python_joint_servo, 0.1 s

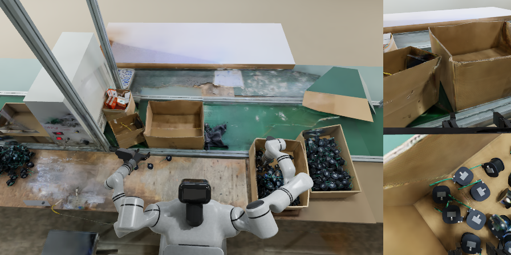R joints 35 73 -112 -64 -113 -81 226, 362 -399 72, 5 -5 -100, -60 -80 0, 46. L joints 2 -121 58 95 126 65 -131, 421 328 111, 77 -21 -60, -28 -96 -2, 66. Camera -152 6 1323, 53 2 -85, 3 -100 0
right.servo_j([0.608, 1.274, -1.948, -1.125, -1.971, -1.419, 3.947])
right.gripper.move(0.046)
left.servo_j([0.027, -2.110, 1.007, 1.656, 2.195, 1.131, -2.281])
left.gripper.move(0.066)

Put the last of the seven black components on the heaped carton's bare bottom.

right.servo_j([0.606, 1.164, -1.890, -1.237, -1.902, -1.522, 3.974])
right.gripper.move(0.047)
